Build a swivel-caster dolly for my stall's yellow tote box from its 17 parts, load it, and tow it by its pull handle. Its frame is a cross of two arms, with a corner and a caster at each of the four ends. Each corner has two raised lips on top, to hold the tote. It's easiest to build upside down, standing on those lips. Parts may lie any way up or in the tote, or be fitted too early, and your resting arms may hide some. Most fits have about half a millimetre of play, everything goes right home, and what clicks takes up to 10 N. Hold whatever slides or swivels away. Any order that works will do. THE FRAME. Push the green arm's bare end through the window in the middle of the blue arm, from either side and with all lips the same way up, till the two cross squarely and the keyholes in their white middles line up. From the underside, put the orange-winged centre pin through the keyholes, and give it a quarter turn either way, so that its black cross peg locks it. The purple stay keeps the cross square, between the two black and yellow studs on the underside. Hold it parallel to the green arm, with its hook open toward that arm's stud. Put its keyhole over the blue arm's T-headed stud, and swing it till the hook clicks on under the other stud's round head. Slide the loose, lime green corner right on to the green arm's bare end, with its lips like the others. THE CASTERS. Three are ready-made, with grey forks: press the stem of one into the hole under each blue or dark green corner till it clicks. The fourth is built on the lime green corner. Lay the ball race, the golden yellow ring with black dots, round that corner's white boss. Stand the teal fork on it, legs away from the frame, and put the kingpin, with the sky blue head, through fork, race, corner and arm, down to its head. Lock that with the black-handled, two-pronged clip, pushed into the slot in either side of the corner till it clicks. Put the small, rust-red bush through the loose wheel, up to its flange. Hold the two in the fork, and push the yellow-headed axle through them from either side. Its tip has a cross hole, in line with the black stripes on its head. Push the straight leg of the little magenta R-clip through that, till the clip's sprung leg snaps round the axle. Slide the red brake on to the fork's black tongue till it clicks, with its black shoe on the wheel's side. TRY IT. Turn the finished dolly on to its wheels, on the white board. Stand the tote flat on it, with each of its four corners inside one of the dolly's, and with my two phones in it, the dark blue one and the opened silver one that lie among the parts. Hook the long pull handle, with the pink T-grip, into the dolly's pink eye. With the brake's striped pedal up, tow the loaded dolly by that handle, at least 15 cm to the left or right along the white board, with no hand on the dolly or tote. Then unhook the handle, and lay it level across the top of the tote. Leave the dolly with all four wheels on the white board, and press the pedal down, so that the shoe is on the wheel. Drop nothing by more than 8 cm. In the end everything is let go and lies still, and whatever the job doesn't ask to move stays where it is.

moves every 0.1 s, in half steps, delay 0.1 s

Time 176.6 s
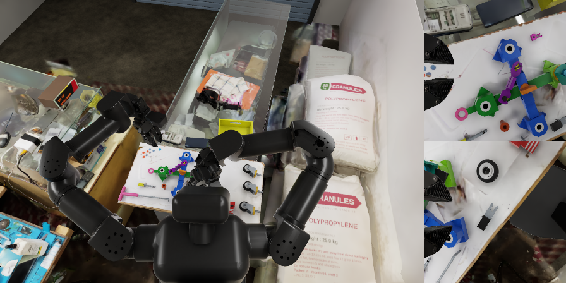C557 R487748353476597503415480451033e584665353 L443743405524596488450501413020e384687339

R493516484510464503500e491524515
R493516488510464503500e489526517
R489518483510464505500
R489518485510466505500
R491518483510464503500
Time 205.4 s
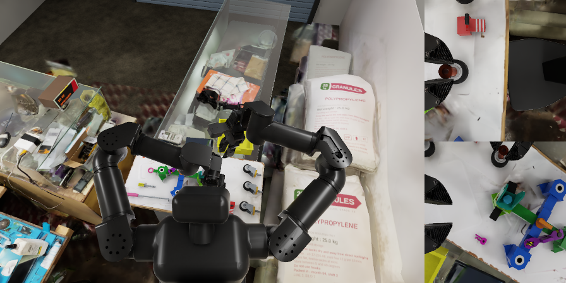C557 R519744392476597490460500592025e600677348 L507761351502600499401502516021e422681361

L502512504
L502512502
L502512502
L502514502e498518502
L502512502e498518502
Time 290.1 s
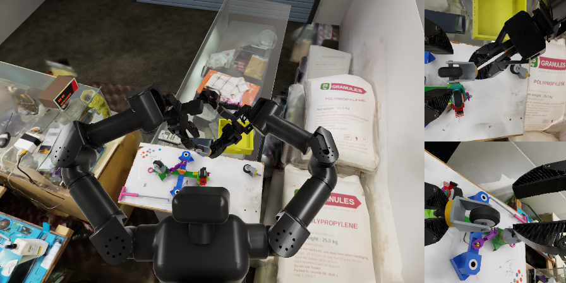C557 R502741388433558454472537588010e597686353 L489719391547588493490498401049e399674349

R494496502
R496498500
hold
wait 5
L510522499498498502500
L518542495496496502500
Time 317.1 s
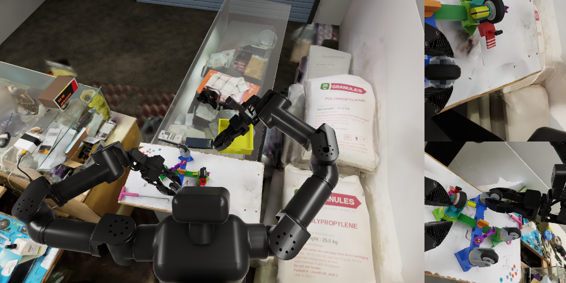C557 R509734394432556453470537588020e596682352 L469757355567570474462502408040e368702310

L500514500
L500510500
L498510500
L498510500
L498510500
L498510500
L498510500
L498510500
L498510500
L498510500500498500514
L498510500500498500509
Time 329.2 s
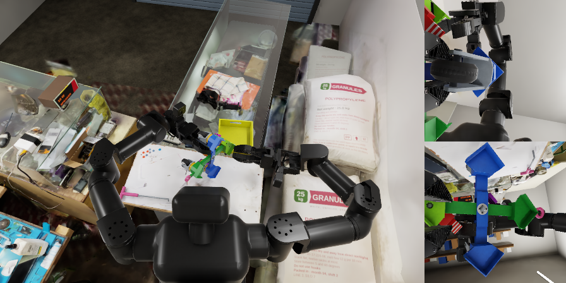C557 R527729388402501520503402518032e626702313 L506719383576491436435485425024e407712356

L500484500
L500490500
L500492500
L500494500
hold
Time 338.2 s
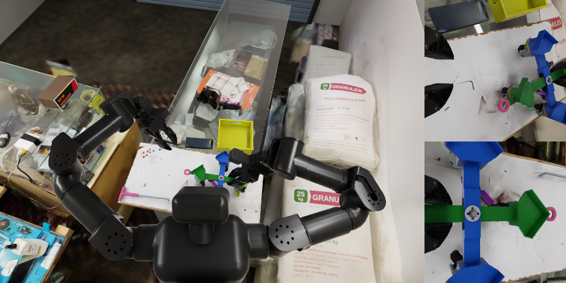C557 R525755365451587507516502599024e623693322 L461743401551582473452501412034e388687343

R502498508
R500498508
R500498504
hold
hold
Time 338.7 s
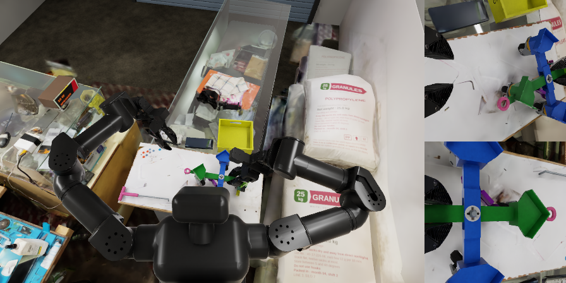C557 R525754366451587507517501599024e623693322 L461743401551582473452501412034e388687343

hold
R502504502
R502510504502502500490
R502514500
R502514496
R500512494
R500512496
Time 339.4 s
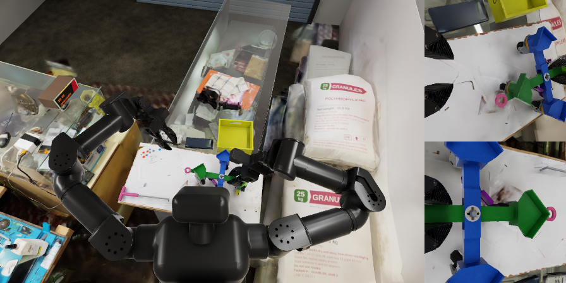C557 R525756367450586509518500598024e623693321 L461743401551582473452501412034e388687343

R500508496
R502506496
R500504496
R500504496
R500504496
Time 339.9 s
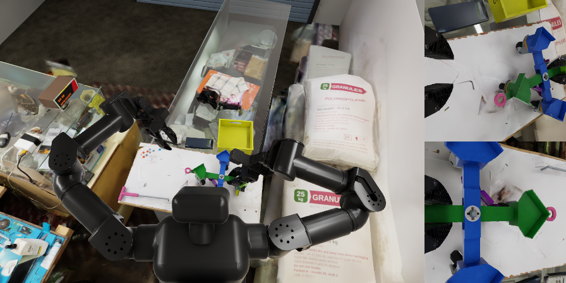C557 R525757367450586509517500598024e623694321 L461743401551582473452501412034e388687343

R500504494
R500502496
hold
R500502498500500498514
R500502498500500498512
R502502498500500500510
R504502498
hold
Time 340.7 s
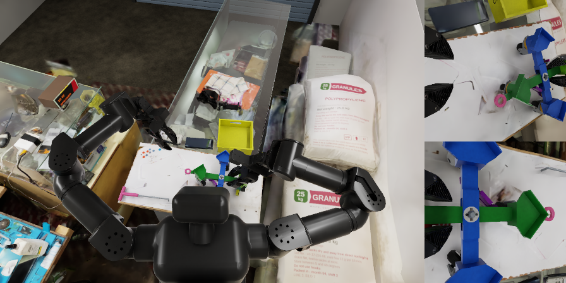C557 R525757367450586509517500598034e623693321 L461743401551582473452501412034e388687343

hold
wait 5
R514476497
R528450494
R534434500
R534434500
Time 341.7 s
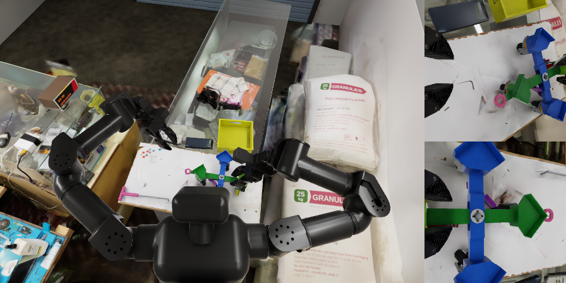C557 R530750365450587508517501599034e624691319 L461743401551582473452501412034e388687343

R527434524502500496500
R519432549502498492500
R506442566502496492494
R500458568500496492494
R498468564499496490495
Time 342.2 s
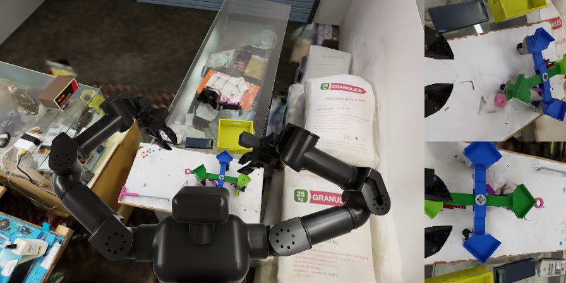C557 R535737374455589508515499599032e622687323 L461743401551582473452501412034e388687343

R498488566499496490495
R498504568499496490500
R500514564497496490500
R501526558496498492500
R501542554496498492500
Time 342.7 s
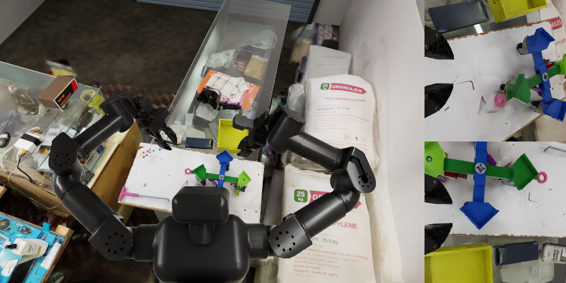C557 R535737393465593506512498599026e613684336 L461743401551582473452501412034e388687343

R501548550496496492500
R499554546496496494500
R501558542496498494500
R502556536496498494500
R499536522
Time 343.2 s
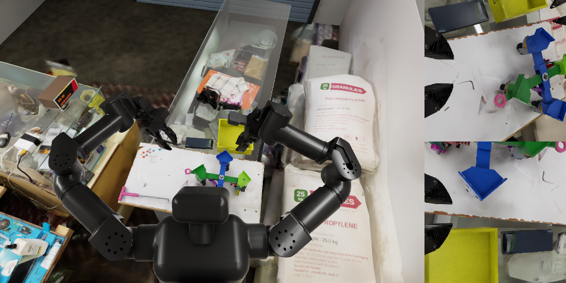C557 R536749405470595503509499600026e607686343 L461743401551582473452501412034e388687343

R499530518496500498500
R501528520498500496500
R501530516
R499524514
R499520512500498498500
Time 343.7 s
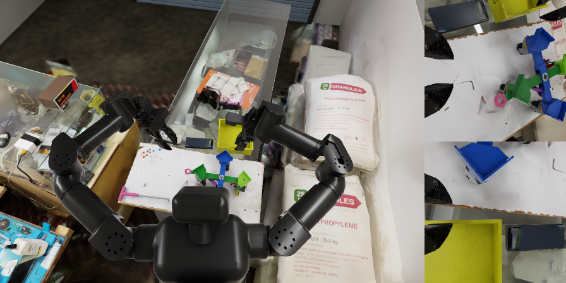C557 R536756409472596502508500600026e604688347 L461743401551582473452501412034e388687343

R499516510
R500514508
R502512508
R499512510498500498500
R499512510
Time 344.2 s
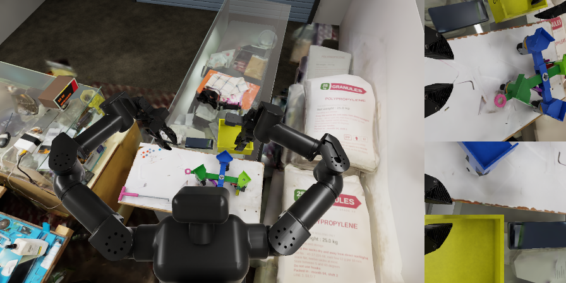C557 R536759412474597502508500600026e603689348 L461743401551582473452501412034e388687343

R498508504
hold
hold
hold
R496516500
R492528500
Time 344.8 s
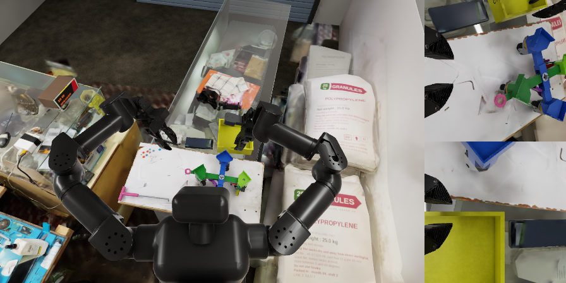C557 R536761413474597502508500600026e602690349 L461743401551582473452501412034e388687343

R492530500
R492522500
R494518498
R494516498
R494514498
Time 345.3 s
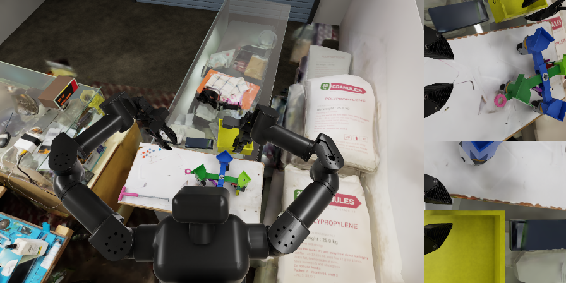C557 R535767413474597502508500600026e601692350 L461743401551582473452501412034e388687343

R494514500
R496510500
R498508498
R498508498
R498504498500498500474
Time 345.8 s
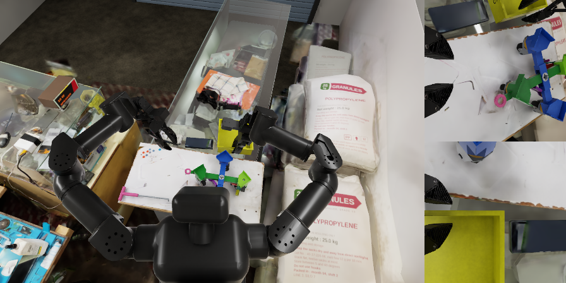C557 R534769413474597502508500600026e601694350 L461743401551582473452501412034e388687343

R498502498500498500474
R498500500500500500483
R498500500498500500494
R498500500500500500494
R500500498500500500494
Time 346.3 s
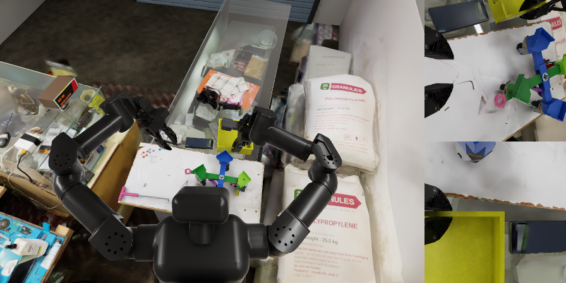C557 R534770413474597501507501600007e600694351 L461743401551582473452501412034e388687343

hold
hold
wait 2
R500468498
R500436498
R496402498504496500494
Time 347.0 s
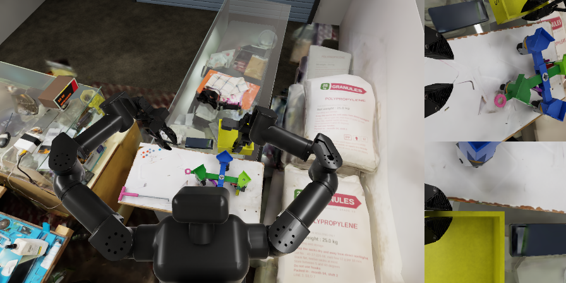C557 R534765411475597499507503600007e601691350 L461743401551582473452501412034e388687343

R494384492504494502493
R493380482506490502494
R496384474508488500494
R492390459506484500494
R491394451506482500494e515466477
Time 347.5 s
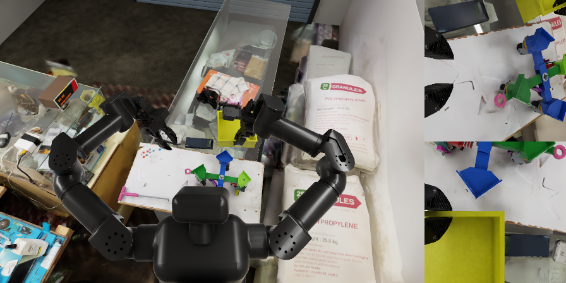C557 R533738403474597497498502600007e603679346 L461743401551582473452501412034e388687343

R491402441508478500494e518472473
R490408435508476500494
R490416425508474500494
R489424419508472502494
R490446425508474502494
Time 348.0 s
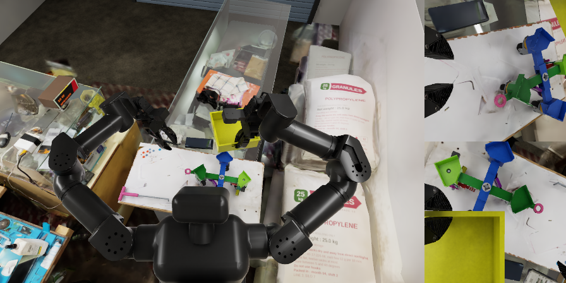C557 R531717384475597494476500597007e608672339 L461743401551582473452501412034e388687343

R492464435508476502494
R492472435506478500494
R494480462506486500494
R494496462506486502494
R493508444504480502494e520498471
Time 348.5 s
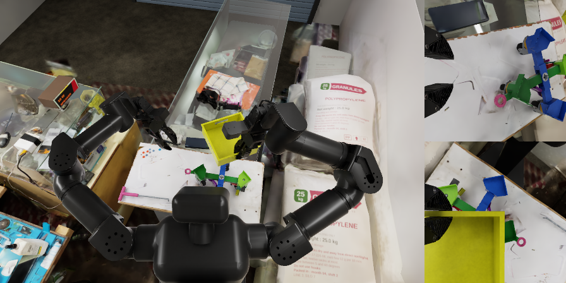C557 R529712370475597493461496592007e612671333 L461743401551582473452501412034e388687343

R492510431504476500494e520498469
R496504462506488500494
R496522472506490502494
R494540466504486502494
R495550458502486500494
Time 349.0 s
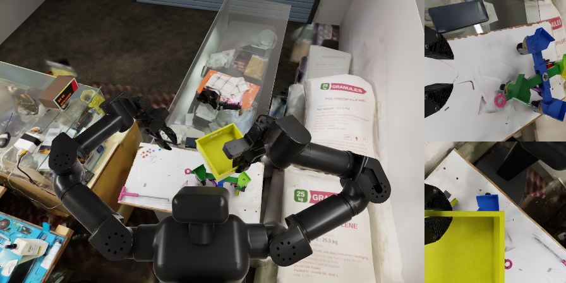C557 R528716358475596492448494585007e616672328 L461743401551582473452501412034e388687343

R498532474502492500494
R499528486502494500494
R496532496
R498534496
R498526496502498502494
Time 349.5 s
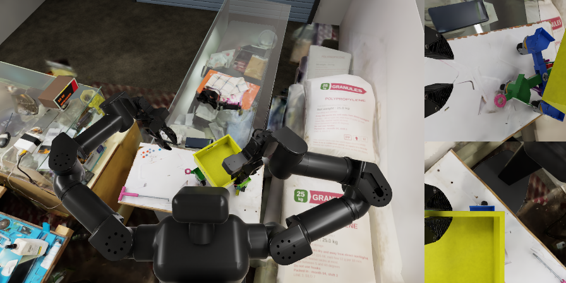C557 R528727352476597491443494582007e618676326 L461743401551582473452501412034e388687343

R498520498
R500518500
R498516500
R498514500502498500494
R498512500
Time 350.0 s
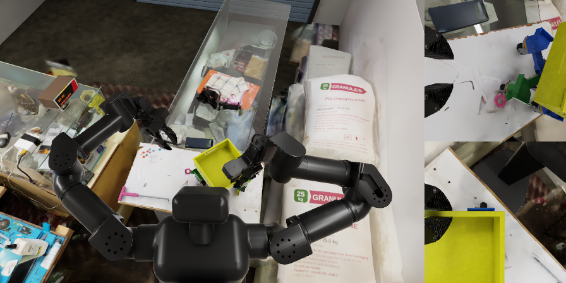C557 R528731351475596491443493582007e619678325 L461743401551582473452501412034e388687343

R498512500
R498508502
R500502504
R500500504
R498500504
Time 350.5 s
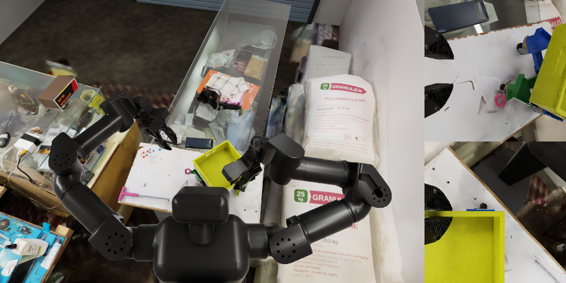C557 R527733350475596491442493581007e619679325 L461743401551582473452501412035e388687343

R498500504
R498498504
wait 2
R500506502498498498494
R500512502496498496494
R502512500494500496494
R502510500494502496494
R502512502494502496494
R502512500494500498494
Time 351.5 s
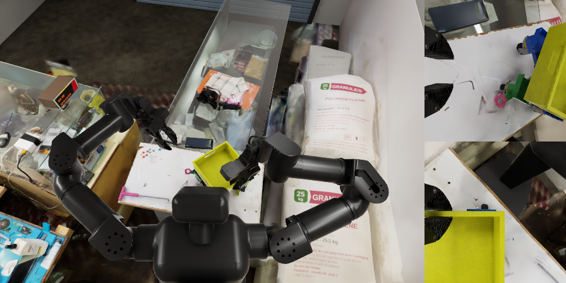C557 R527736351478597488441497581007e618679327 L461743401551582473452501412035e388687343

R502512500
R502512500496500498494
R502512500
R500512500
R500512500
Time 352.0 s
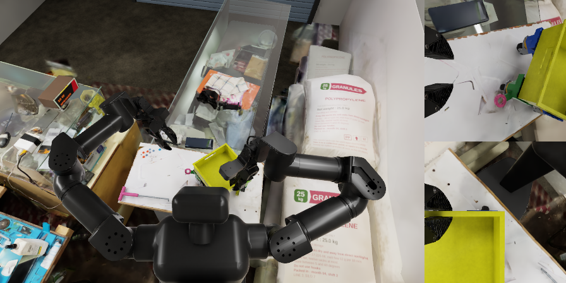C557 R528739351479597485441500581007e617680329 L461743401551582473452501412035e388687343

R502514500
R502516498
R500516498
R500512498
R502506498
